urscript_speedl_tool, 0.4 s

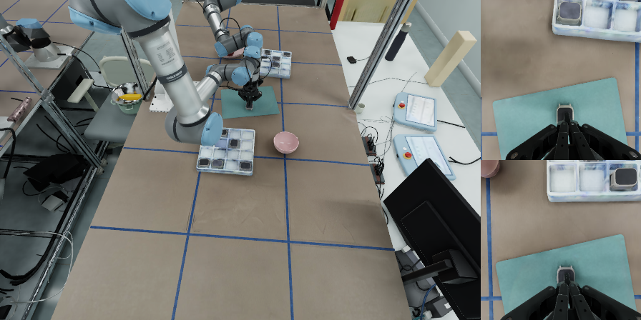R 65 960 1053, 0 100 0, -100 0 8, 0. L 80 963 1170, 0 100 0, 100 0 -7, 1. Camera 995, 1 82 57, 100 -2 0

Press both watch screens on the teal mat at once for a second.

speedl(in_tool([-0.001, -0.001, 0.001, 0.00, 0.00, 0.00]), a=5) # right
rq_move(255) # right
speedl(in_tool([0.001, -0.001, 0.002, 0.00, 0.00, 0.00]), a=5) # left
rq_move(254) # left
